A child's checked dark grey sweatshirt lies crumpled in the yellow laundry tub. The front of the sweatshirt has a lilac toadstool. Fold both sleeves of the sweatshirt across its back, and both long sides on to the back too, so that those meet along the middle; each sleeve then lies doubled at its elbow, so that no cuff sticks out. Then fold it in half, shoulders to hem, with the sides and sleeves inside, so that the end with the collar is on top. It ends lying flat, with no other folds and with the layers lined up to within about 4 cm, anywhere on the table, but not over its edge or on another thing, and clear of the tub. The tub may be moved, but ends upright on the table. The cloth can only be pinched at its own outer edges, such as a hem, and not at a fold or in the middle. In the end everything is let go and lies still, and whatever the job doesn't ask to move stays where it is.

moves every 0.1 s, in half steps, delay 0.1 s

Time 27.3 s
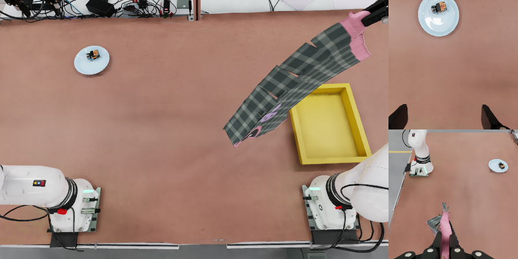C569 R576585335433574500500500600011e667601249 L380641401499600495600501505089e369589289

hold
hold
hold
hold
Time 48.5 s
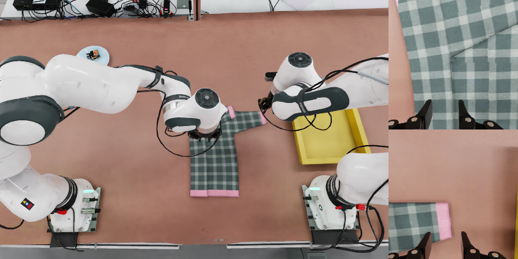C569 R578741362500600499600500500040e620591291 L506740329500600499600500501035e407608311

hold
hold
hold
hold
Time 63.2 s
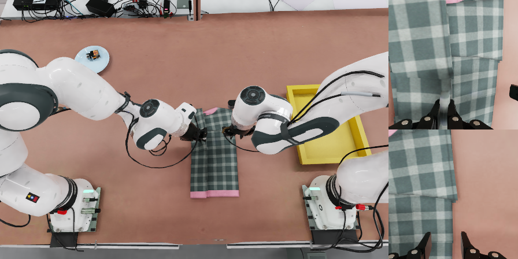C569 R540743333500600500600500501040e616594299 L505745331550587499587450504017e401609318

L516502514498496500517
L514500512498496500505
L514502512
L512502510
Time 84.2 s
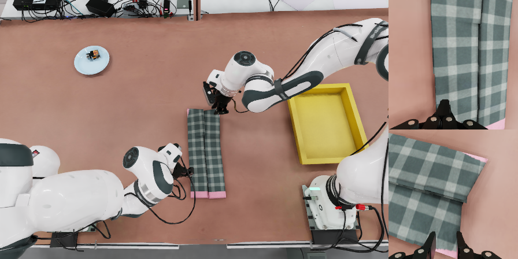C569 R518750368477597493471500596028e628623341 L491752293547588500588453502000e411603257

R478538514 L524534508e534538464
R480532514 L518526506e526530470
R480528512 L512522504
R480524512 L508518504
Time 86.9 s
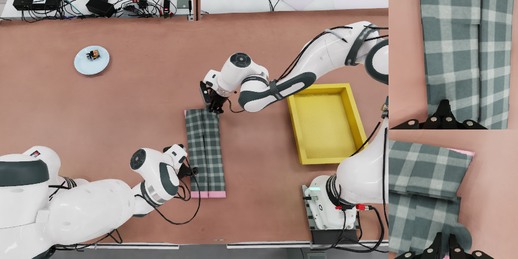C569 R514754371475597494473499596011e626629344 L495756294548588501588452502000e416608252

R506374478506514464490 L492506500
R514354462508516468490 L492506500
R528366452508514474490 L492506500
R540390450508512476490 L492506500
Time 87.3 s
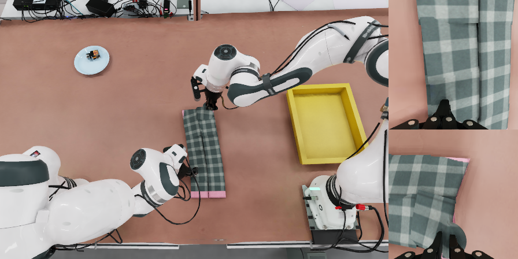C569 R510740369488599495481502598011e621623340 L495756294548588501588452502000e416608252

R546430460506506482490 L492506500
R548462468502504486490 L492506500
R546482476500502488490 L492506500
R544490478498502490490 L492506500
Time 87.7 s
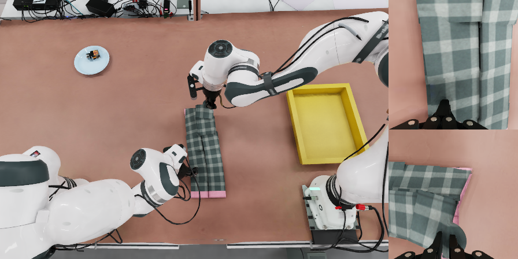C569 R510730366492600499484500599011e620615334 L495756294548588501588452502000e416608252

R540488480498502490490 L492506500
R536488480498500492490 L492506500
R532484484500500492490 L492506500
R524482492504498494490e500468468 L492506500
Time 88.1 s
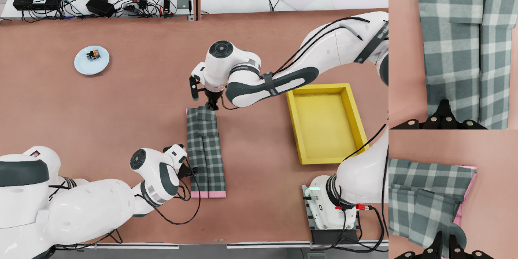C569 R513731364494600497486503599011e620614333 L495756294548588501588452502000e416608252

R516482498506498496490 L492506500
R508486502504496498490 L492506500
R502492504 L492506500
R496498506 L492506500
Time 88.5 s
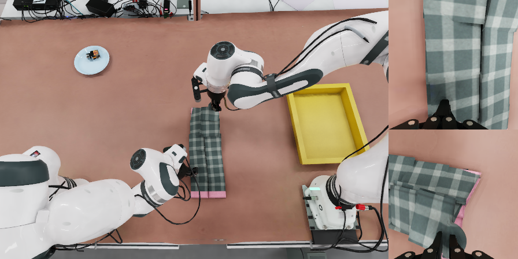C569 R516729363497600499486501599011e620611329 L495756294548588501588452502000e416608252

R494504506 L492506500
R492506504 L492506500
R492508502 L492506500
R490508500 L492506500
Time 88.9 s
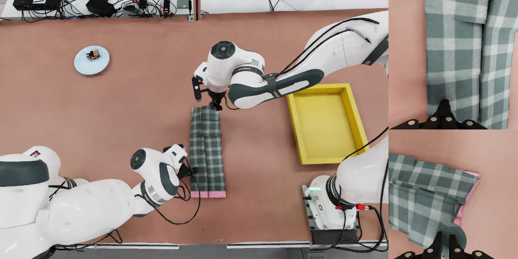C569 R517728364498600499485500599011e620610328 L495756294548588501588452502000e416608252

R490506500 L492506500
R488506500 L492506500
R488506498 L492506500
R488504498 L492506500
R490504500 L492506500
R492502502 L492506500
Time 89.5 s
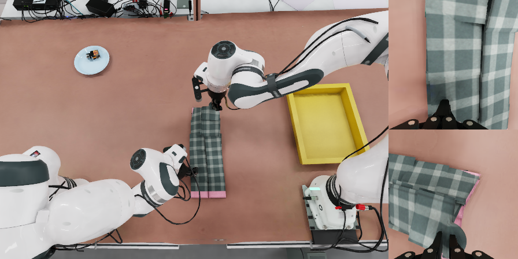C569 R516729364497600498485501599011e621610329 L495756294548588501588452502000e416608252

R494500504 L492506500
R496498504 L492506500
R498498502 L492506500
L492506500
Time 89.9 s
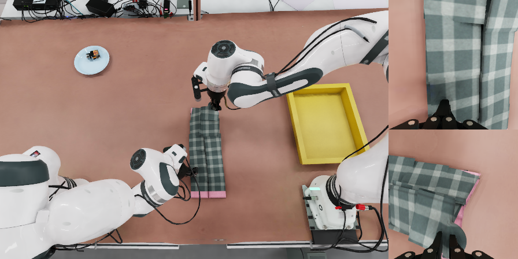C569 R515729364496600497485502599011e621611330 L495756294548588501588452502000e416608252

L492506500
L492506500
R504500502 L492506500
R504500502 L492506500
R504484490502502498490 L492506500
R504468478 L492506500
R506442452504506496490 L492506500
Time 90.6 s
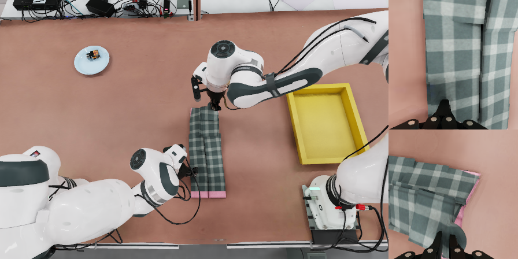C569 R515729363496600497485502599011e621611329 L495756294548588501588452502000e416608252

R512416428504510494490 L492506498
R524406406506514490490 L492506500
R538408392508518488490 L492506500
R550428380512518486490 L492506500
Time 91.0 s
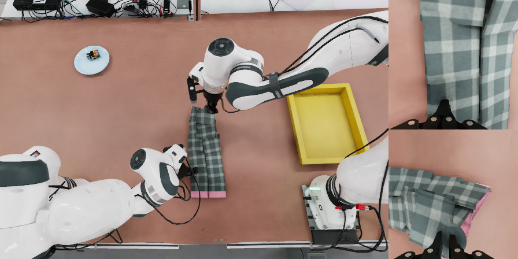C569 R510718353494600495486505599011e622607325 L495756294548588501588452502000e416608252

R556446378512518486490 L492506498
R556470394512516486490 L492506500
R554488414512514486490e506446394 L492506500
R546504452510512488490e498464422 L492506500
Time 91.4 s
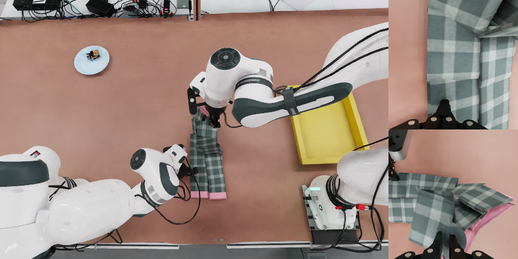C569 R512706335495600496490503599011e625598313 L495756294548588501588452502000e416608252

R538512480508512490490 L492506498
R530516500508512490490 L492506498
R524514504506510492490 L492506500
R518512504506510494490 L492506498
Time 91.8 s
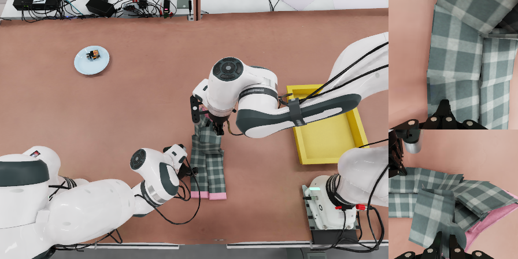C569 R515706330497600498491502600011e626595307 L495756294548588501588452502000e416608252

R518512504506510494490 L492506498
R516510504506508494490 L492506498
R510508504506504496490 L492506500
R504504504506502498490 L492506498
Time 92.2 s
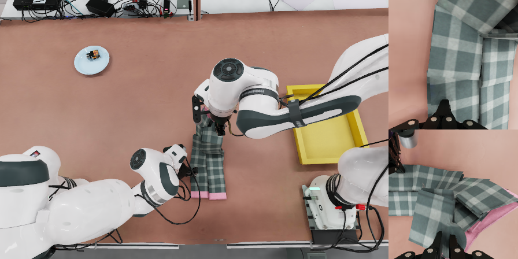C569 R517707330499600498495502600011e626595306 L495756294548588501588452502000e416608252

L492506498
R496500502 L492506498
R494498500 L492506498
R496498500 L492506500
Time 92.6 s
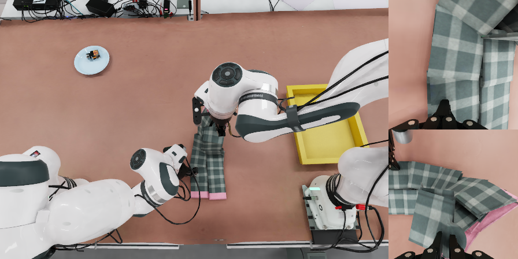C569 R518707331501600501496499600011e624593302 L495756294548588501588452502000e416608252

R496498498 L492506498
L492506498
R498498496 L492506498
R498498496 L492506498
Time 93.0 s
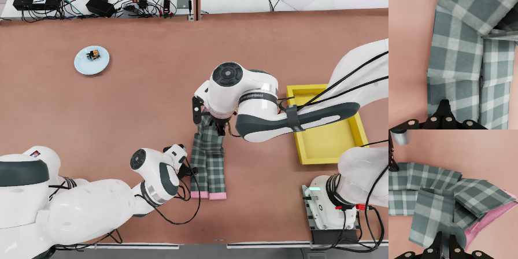C569 R517707331500600502496498600011e624593302 L495756294548588501588452502000e416608252

R498500496 L492506498
R498500496 L492506498
R498500496 L492506498
R498500496 L492506498
R498500496 L492506498
R498500496 L492506498
R498500496 L492506498
L492506498
L492506498
L492506498
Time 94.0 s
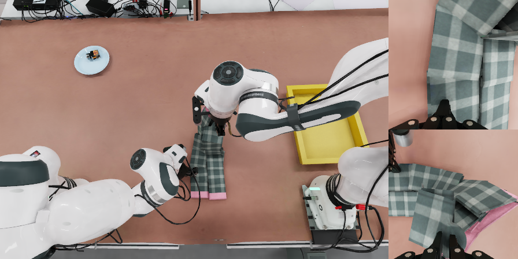C569 R517707331499600500496500600011e625594303 L495756294548588501588452502000e416608252

L492506498
L492506498
L492506498
L492506498
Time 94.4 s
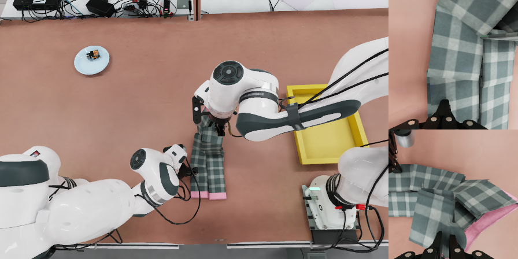C569 R517707330499600500496500600011e625594304 L495756294548588501588452502000e416608252

L492506498
R502500504 L492506498
L492506498
L492506498
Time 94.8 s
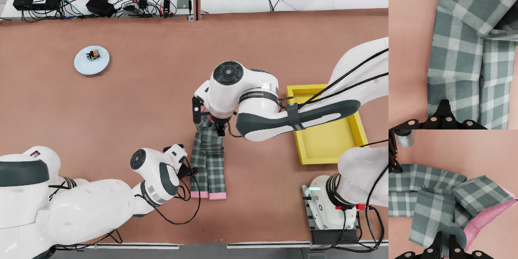C569 R517707330499600500496500600011e625594304 L495756294548588501588452502000e416608252

L492506498
L492506498
L492506498
L492506498
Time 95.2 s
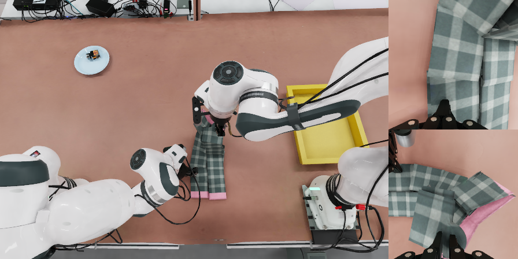C569 R517707330499600500496500600011e625594304 L495756294548588501588452502000e416608252

L492506498
L492506498
L492506500
L492506498
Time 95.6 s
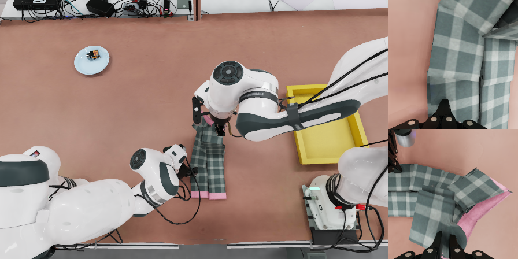C569 R517707330499600500496500600011e625594304 L495756294548588501588452502000e416608252

L492506498
L492506498
L492506498
L492506498
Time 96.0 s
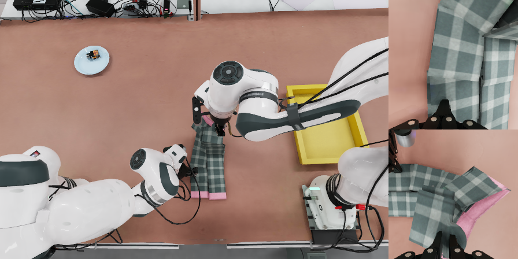C569 R517707330499600500496500600011e625594304 L495756294548588501588452502000e416608252

L492506498
L492506498
L492506498
L492506498
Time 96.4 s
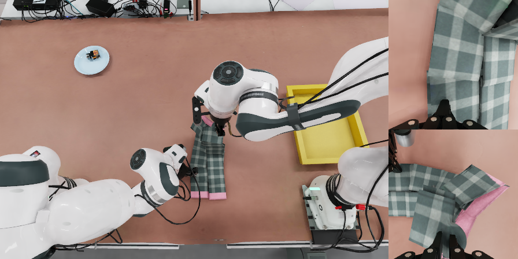C569 R517707330499600500495500600011e625594304 L495756294548588501588452502000e416608252

L492506498
L492506498
R500504520 L492506498
R500508538500498500490 L492506498
R496520570500496500490 L492506498
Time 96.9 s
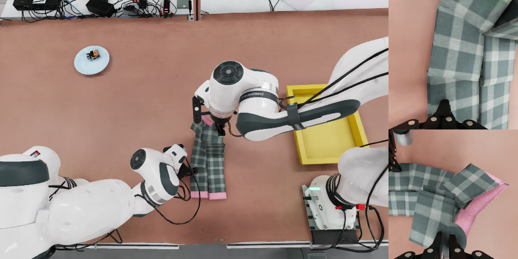C569 R518708331500600500495500600011e625594304 L495756294548588501588452502000e416608252

R488528594500494502490 L492506498
R482538606500492504490 L492506498
R478546606500490504490 L492506498
R474560592496490506490 L492506498
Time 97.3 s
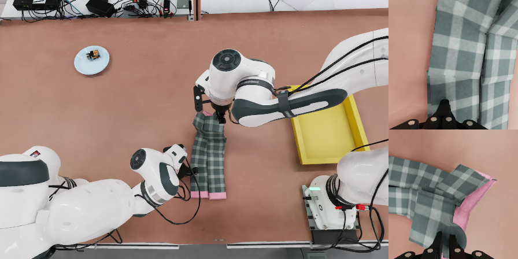C569 R519712344501600501493499600011e622596307 L495756294548588501588452502000e416608252

R470574578492488510490 L492506498
R468592564488488512490 L492506498
R468604556486488512490 L492506498
R468606546484488514490 L492506498
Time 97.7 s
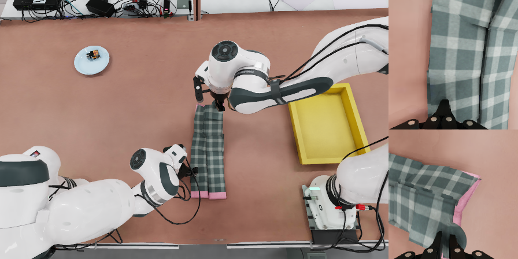C569 R519720362501600505488495599011e619602318 L495756294548588501588452502000e416608252

R466602538486488514490 L492506498
R466600530486488516490 L492506498
R466598524488488516490 L492506498
R468596512488486520490e496568564 L492506498
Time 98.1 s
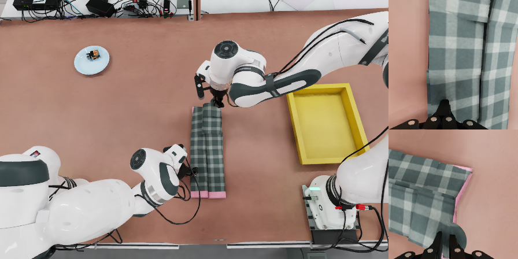C569 R518733370496600501482498598011e619611329 L495756294548588501588452502000e416608252

R470594502490486522490e502564558 L492506498
R474582492490486526490 L492506498
R476570484490488530490 L492506498
R480556476490490528490 L492506498
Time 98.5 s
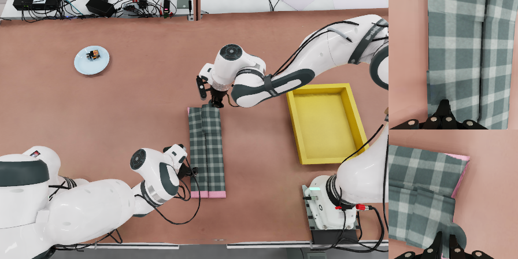C569 R516744374487599499476498597011e620618336 L495756294548588501588452502000e416608252

R488546472490492526490 L492506498
R492532470490496518519 L492506498
R492522470492498512519 L492506498
R490516470492498508519 L492506498
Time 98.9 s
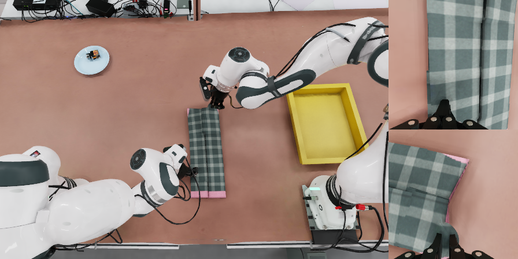C569 R516749375479598496473498596011e623622340 L495756294548588501588452502000e416608252

R488512468494498508508 L492506498
R488512468494498506500 L492506498
R488512468494498506500 L492506498
R490512472494498506500 L492506498
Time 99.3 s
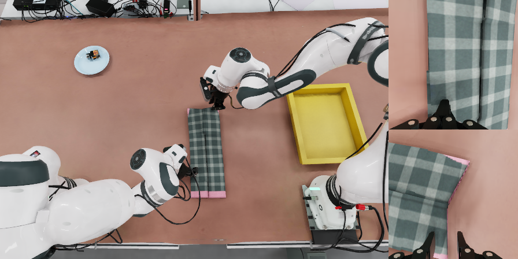C569 R516750374477597496473498596030e623623340 L495756294548588501588452502000e416608252

R492510480494500504500 L492506498
R496506490 L492506498
L492506498
L492506498
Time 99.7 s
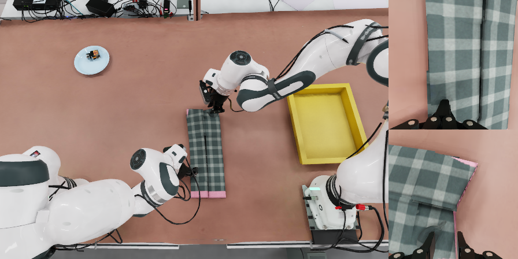C569 R514751371475597493472500596030e624624341 L495756294548588501588452502000e416608252

L492506498
L492506498
R508482504 L492506498
R516470506 L492506498
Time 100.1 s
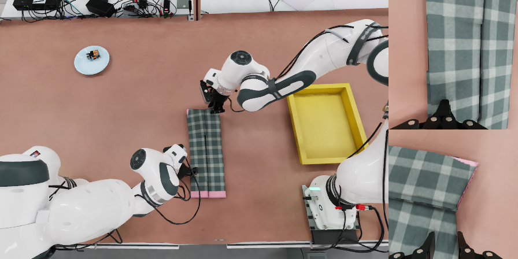C569 R514751371475596492472500596030e625625342 L495756294548588501588452502000e416608252

R530450510 L492506498
R546438512 L492506498
R552440508 L492506498
R552446504502500494500 L492506498
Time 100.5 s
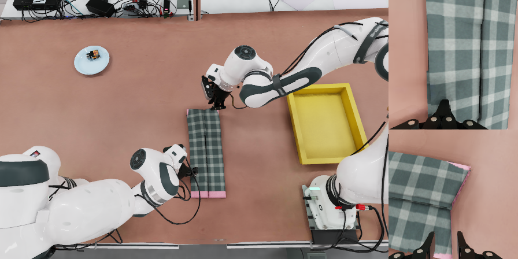C569 R515745373472596493472499596030e629624341 L495756294548588501588452502000e416608252

R542464496502500492500 L492506498
R534480490500500490500 L492506498
R526490488500500488500 L492506498
R522492490500500490500 L492506498
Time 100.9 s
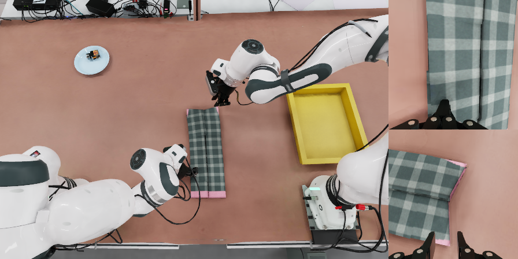C569 R519740374471595493472498596030e634621340 L495756294548588501588452502000e416608252

R520492492500500490500 L492506498
R520492492500500490500 L492506498
R518490496502500490500 L492506498
R514490502504500492500 L492506498
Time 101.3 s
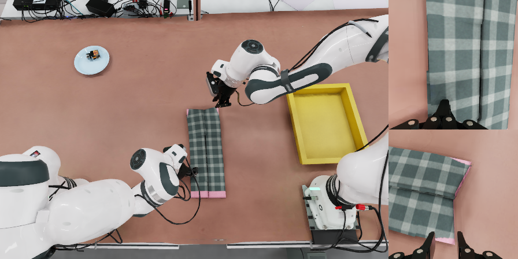C569 R520741373472596492472500596030e634621339 L495756294548588501588452502000e416608252

R508490506504500494500 L492506498
R506496506 L492506498
R502500506 L492506498
R500506504 L492506498
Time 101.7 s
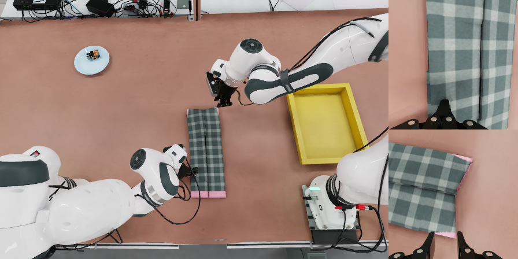C569 R521739373476597493472500596030e632617336 L495756294548588501588452502000e416608252

R498508502 L492506498
R496506502 L492506498
R494504500 L492506498
R492502500 L492506498
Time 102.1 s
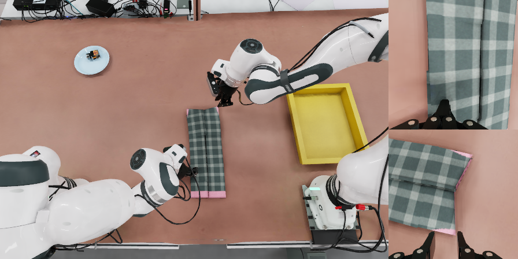C569 R522739373477597494472500596030e632616336 L495756294548588501588452502000e416608252

R490500500 L492506498
R490500500 L492506498
R492500500 L492506498
R492500500 L492506498
R492500500 L492506498
R492500500 L492506498
R492500500 L492506498
R494500500 L492506498
R494500502 L492506498
R496500502 L492506498
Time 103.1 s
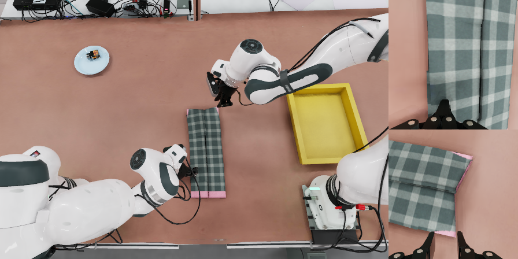C569 R522740373476597493472500596030e632617336 L495756294548588501588452502000e416608252

L492506498
L492506498
L492506498
L492506498
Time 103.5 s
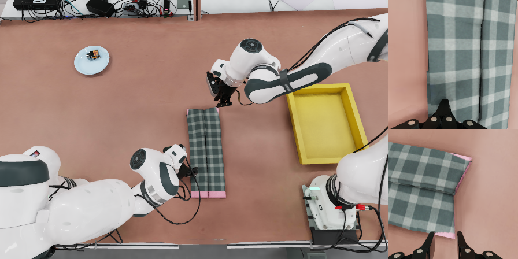C569 R521740373475597493472500596030e632618337 L495756294548588501588452502000e416608252

L492506498
L492506498
L492506498
R500512502502500500494 L492506498
R496526502502500500494 L492506498
R490552502502498500495 L492506498
R482576502 L492506498
R480578504 L492506498
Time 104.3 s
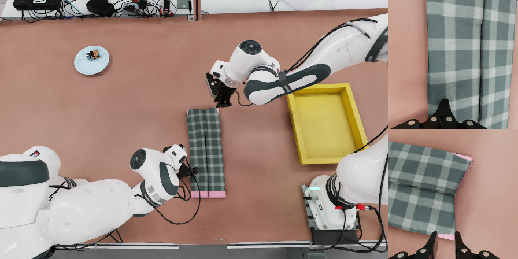C569 R521742373475597493471500596024e631619338 L495756294548588501588452502000e416608252

R480568504 L492506498
R482550506 L492506498
R486536510 L492506498
R492526510 L492506498
